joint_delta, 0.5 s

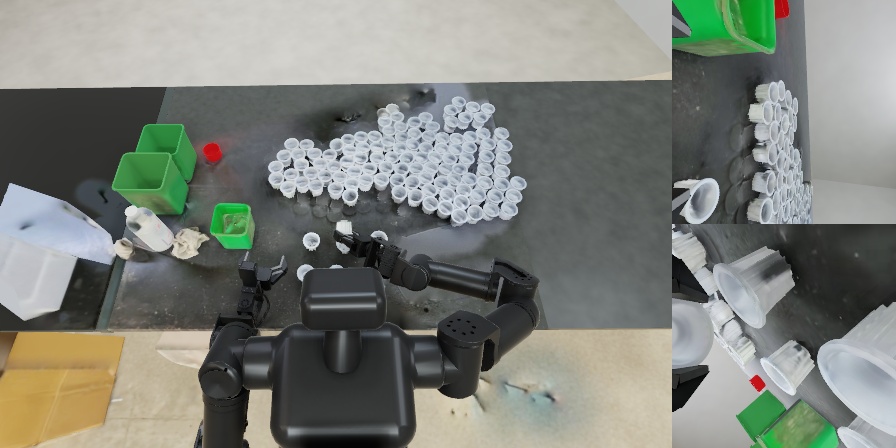R joints -47 -52 84 -119 80 8 26, 439 -8 96, 64 64 -42, -33 73 60, 52. L joints 44 9 6 -147 9 26 -4, 362 234 124, 96 -13 -26, -13 -99 0, 107. Camera -91 0 1195, 46 1 -89, 0 -100 -2

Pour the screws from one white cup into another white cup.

R535469476461405549484490
